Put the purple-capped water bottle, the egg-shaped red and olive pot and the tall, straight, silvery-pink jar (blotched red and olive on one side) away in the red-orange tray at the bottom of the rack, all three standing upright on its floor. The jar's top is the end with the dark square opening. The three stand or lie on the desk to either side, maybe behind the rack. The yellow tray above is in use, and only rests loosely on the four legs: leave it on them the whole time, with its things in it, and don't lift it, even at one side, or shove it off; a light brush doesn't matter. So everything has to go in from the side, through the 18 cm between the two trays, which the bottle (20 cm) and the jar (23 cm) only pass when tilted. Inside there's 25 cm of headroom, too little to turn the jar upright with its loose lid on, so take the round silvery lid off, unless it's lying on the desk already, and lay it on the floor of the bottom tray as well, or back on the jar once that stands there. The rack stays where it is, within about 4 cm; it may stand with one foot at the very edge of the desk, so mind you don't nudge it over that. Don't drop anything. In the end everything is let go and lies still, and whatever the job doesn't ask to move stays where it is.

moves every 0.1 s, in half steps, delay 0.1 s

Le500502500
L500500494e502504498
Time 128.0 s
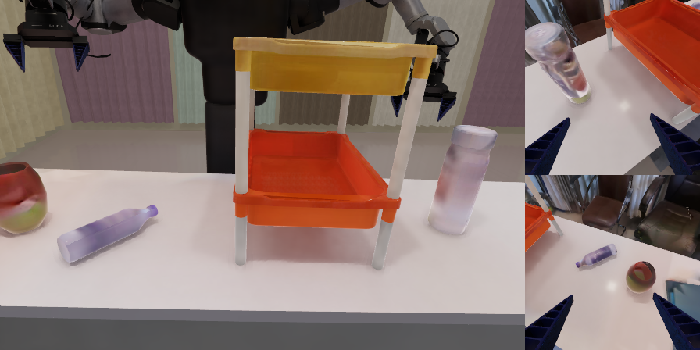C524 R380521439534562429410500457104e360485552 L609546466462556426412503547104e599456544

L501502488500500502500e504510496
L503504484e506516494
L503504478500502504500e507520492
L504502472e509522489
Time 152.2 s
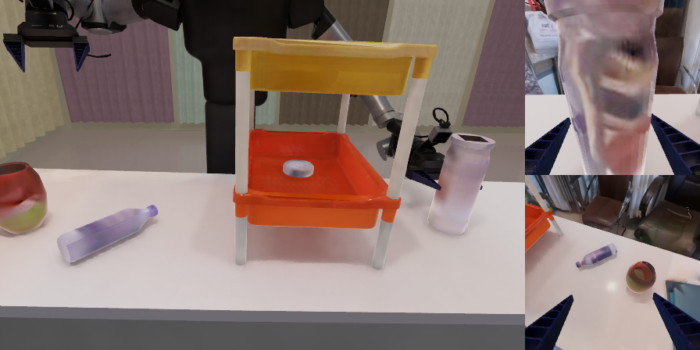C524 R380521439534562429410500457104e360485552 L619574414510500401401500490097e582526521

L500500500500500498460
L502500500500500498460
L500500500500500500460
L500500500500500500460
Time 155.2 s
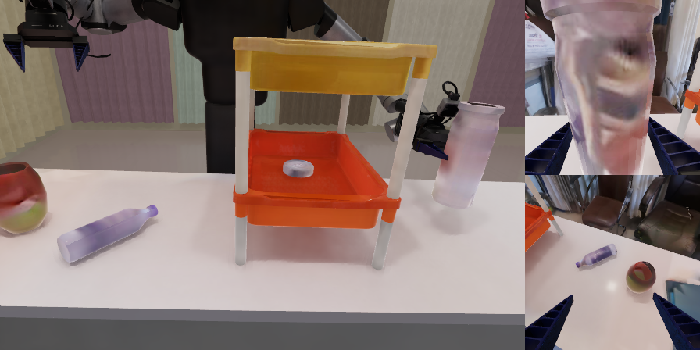C524 R380521439534562429410500457104e360485552 L614554411499496400400495501086e590517530

L455446483495526510490e517474485
L447444485497528512490e519470485
L441446488499532514490e519470483
L438450494503536512490e517468481
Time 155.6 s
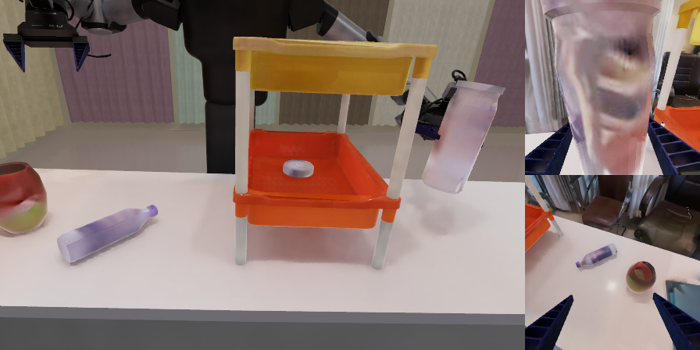C524 R380521439534562429410500457104e360485552 L602542407477492403404485524086e594510527

L440456500507536512490e517466483
L441462506513534513490e517462483
L441470512517534511490e517460485
L443476520521534509490e515460485
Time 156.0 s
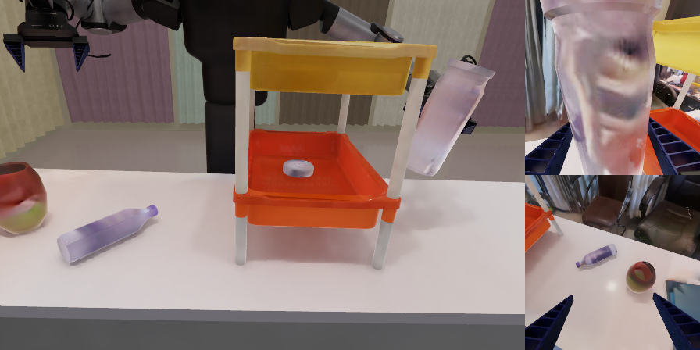C524 R380521439534562429410500457104e360485552 L591535408456496410414474543086e597504524

L448484525526532508490e513462485
L454492529530530508490e511460485
L462496532532526506490e511462485
L472502534534522502490e509462489
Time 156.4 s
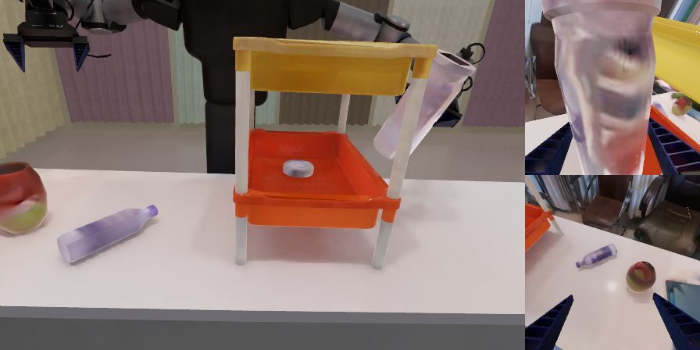C524 R380521439534562429410500457104e360485552 L581532414436510423427459555086e600496521

L480502535534518502490e507464490
L484504533532516500490e507468490
L490508531532512498490e505472492
L498506530528508498490e504474494
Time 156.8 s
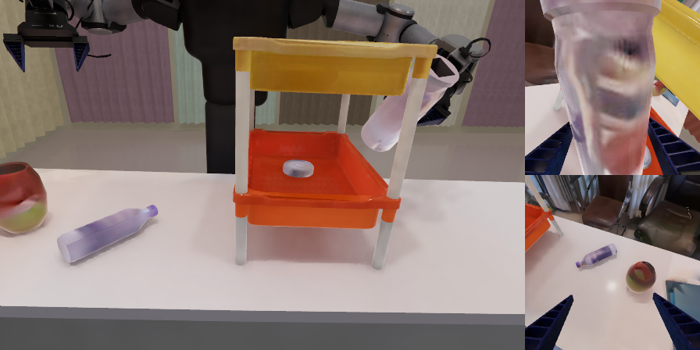C524 R380521439534562429410500457104e360485552 L576534423426529439436443550086e602488519

L500504526524504498490e502476496
L501504520520504497490e502482496
L501504514514502499490e500488496
L504500504508500501490e500492498
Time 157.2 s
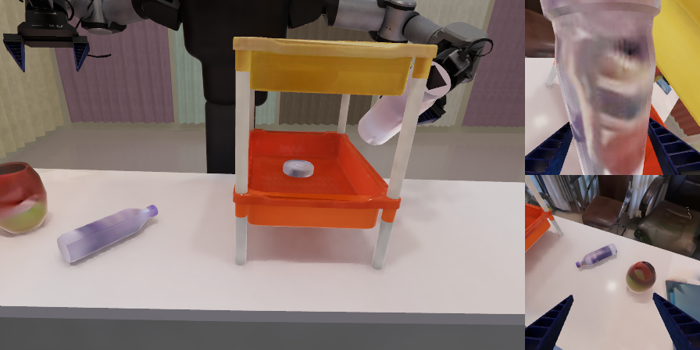C524 R380521439534562429410500457104e360485552 L576534428425538446436437544086e602484519

L504502502e500498500
hold
L504500498
L502498496
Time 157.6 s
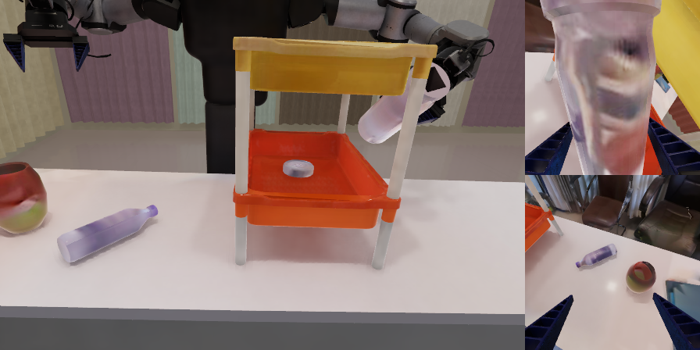C524 R380521439534562429410500457104e360485552 L576535428425540448436436543086e602484518

L502498496
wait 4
L488502497500496506490
L476504496501494514490
L468508502505496518490
L470506500505496516490
L470506500503494516490
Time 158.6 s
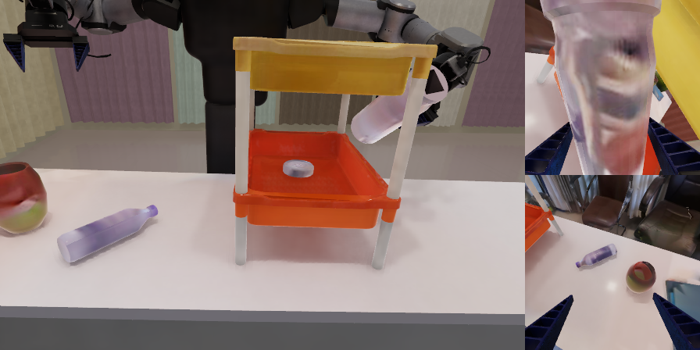C524 R380521439534562429410500457104e360485552 L572535427424533445441430539086e602486520

L468508500501494516490
L468510500501496516490
L470508500501496514490
L472510500499496510490
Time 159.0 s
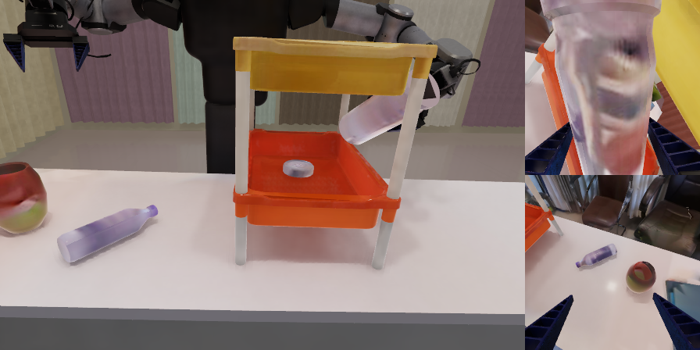C524 R380521439534562429410500457104e360485552 L567537427423525441447423536086e602490522

L472514500497496510490
L472516500497496510490
L474514500497496508490
L476514500496496506490
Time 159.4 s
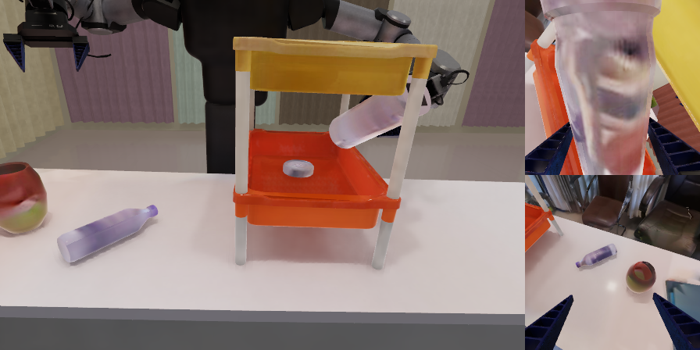C524 R380521439534562429410500457104e360485552 L562539426424520438451420535086e601495524

L476518500492496501490
L476522500492496501490
L474520500492498501490
L474520500490498497490
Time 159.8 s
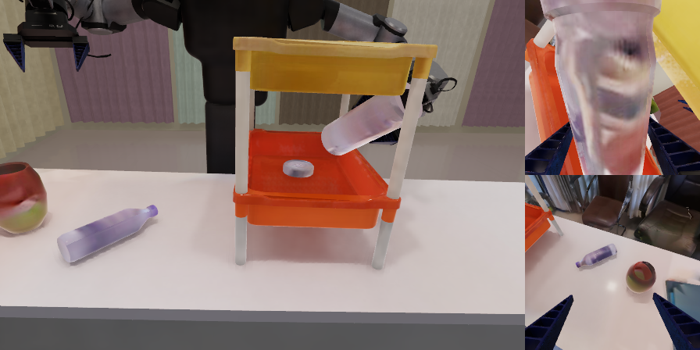C524 R380521439534562429410500457104e360485552 L558543425426515434451422538086e599500526

L476520502488496495490
L476520502486496495490
L478518503488498497490
L480514501485500491490
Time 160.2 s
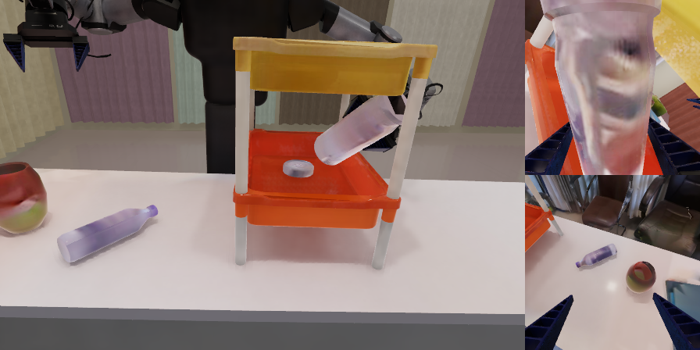C524 R380521439534562429410500457104e360485552 L554548425429511430447427543086e597506529

L480514501481500485490
L482510501483500489490
L484506501486500493490
L486506501483500487490
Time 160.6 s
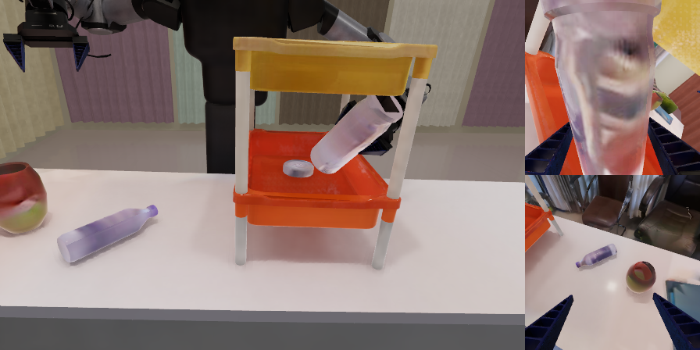C524 R380521439534562429410500457104e360485552 L551550425430509429440437550086e594510531

L484506503477502480490
L482504503475504480490
L482504501475502480490
L482502501473502480490
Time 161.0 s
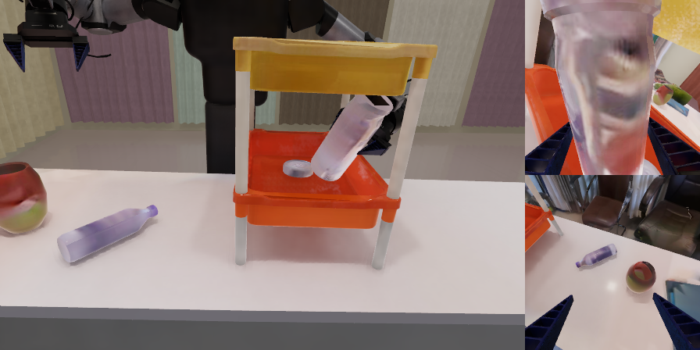C524 R380521439534562429410500457104e360485552 L549552424431507428432458560086e592514533

L482502501475504482490
L488500501487504491490
L490500501489502491490
L488500503483504489490
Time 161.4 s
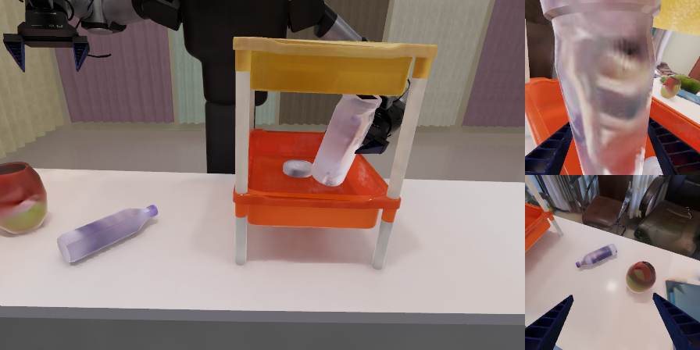C524 R380521439534562429410500457104e360485552 L547552424431504428430472565086e589517533

L486500505485504489490
L490502501489504491490
L490500501489504491490
L488502503489504491490
